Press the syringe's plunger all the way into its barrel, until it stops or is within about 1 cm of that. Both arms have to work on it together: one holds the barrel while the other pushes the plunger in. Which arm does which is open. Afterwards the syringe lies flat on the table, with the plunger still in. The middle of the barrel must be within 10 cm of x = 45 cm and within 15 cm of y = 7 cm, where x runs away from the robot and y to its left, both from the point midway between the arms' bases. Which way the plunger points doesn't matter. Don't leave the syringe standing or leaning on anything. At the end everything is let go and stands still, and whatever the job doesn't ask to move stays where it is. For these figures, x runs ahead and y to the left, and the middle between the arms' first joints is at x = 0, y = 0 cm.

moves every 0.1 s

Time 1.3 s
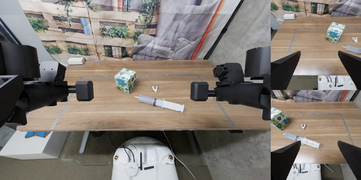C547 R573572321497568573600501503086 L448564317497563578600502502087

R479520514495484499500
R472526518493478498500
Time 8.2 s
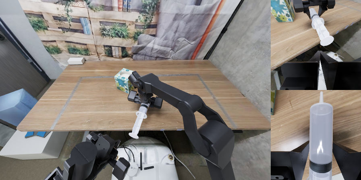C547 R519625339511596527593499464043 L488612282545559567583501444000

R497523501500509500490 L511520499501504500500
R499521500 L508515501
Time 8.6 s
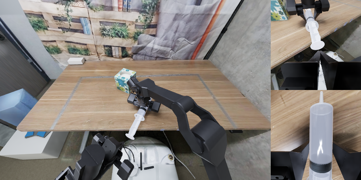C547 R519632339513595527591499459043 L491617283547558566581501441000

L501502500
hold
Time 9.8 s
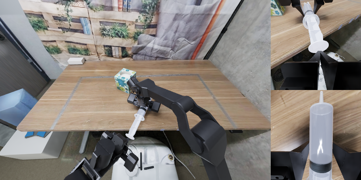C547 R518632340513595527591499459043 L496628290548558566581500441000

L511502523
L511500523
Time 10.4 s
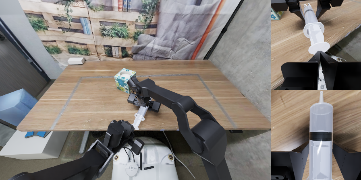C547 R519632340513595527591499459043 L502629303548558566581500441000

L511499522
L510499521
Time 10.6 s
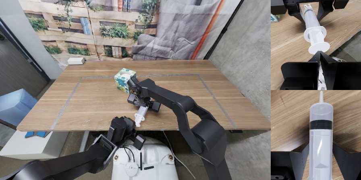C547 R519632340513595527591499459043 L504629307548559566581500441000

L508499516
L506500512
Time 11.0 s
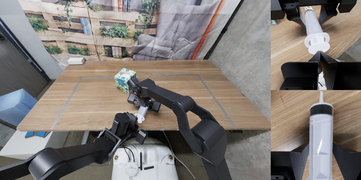C547 R519632340513595527591499459043 L506629313547558566581500441000

L503499506
L501499503
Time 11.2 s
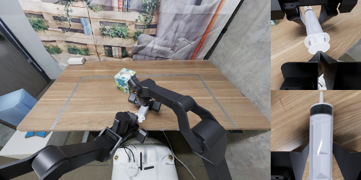C547 R520632341514595528591499458043 L507629314548559565581500441000

R498500499
R498500499
R498500499
R498500499
R498500499
R498500499
R498500499 L498498496
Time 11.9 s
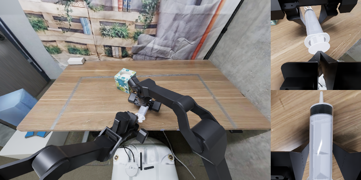C547 R520632341514595528591499458043 L507629314548559565581500441000

R498500499 L495497491
R498500499500499500540 L492493483
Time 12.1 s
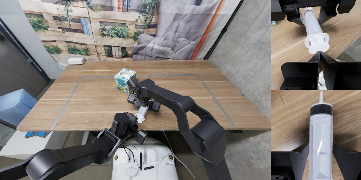C547 R519632340513595527591499459043 L506628312548558566581500441000

R501500500500500500540 L489489479
R502489500500500500540 L488478479501500500540
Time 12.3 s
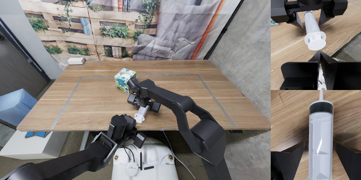C547 R519633339513596526591499459066 L504626309548558566580500441000

R501477500500500500520 L488469481500500501540
R505461498 L488464483500500501540
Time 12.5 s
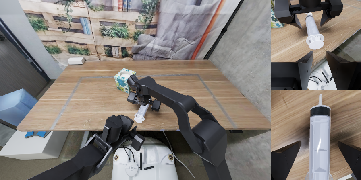C547 R519627339513596526591498460086 L502618304548558566581501441039

R510451496 L489464484500500500540
R527456489 L491468487500500500538
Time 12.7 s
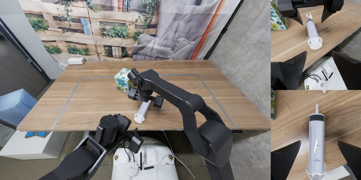C547 R520620339513596526591498459086 L500613302548558566581501441058

R541466481 L493473488500500500527
R538479483 L494481492500500500506
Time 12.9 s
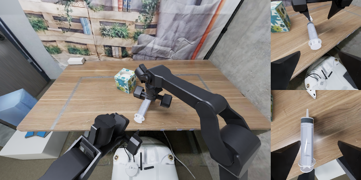C547 R528613335513596526591499459086 L499607299548558566581501441088

R526486488 L495487494
R512492494 L498493497
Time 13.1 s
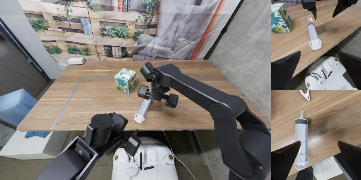C547 R534609333513596526591499459086 L497604298547558566581501441086

R504497498 L500497499
hold
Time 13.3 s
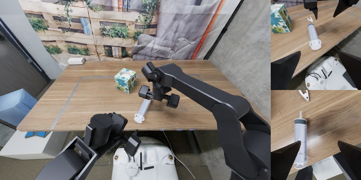C547 R534609332513596526591499459086 L497604298547558566581501441086

hold
hold
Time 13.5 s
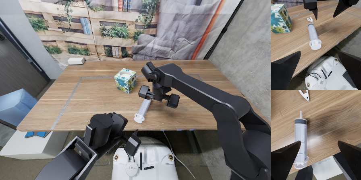C547 R534609332513596526591499459086 L497604298547558566581501441086

hold
hold
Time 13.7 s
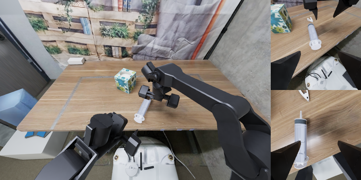C547 R534609332513596526591499459086 L497604298547558566581501441086

hold
hold
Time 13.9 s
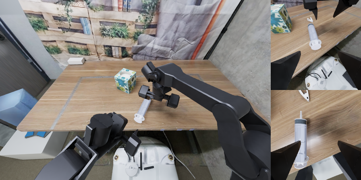C547 R534609332513596526591499459086 L497604298547558566581501441086

hold
hold
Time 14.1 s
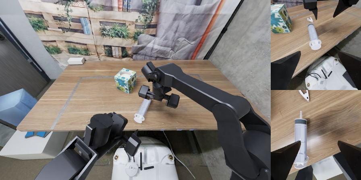C547 R534609332513596526591499459086 L497604298547558566581501441086

hold
hold
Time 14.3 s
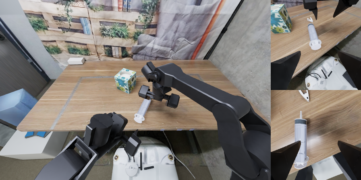C547 R534609332513596526591499459086 L497604298547558566581501441086

done
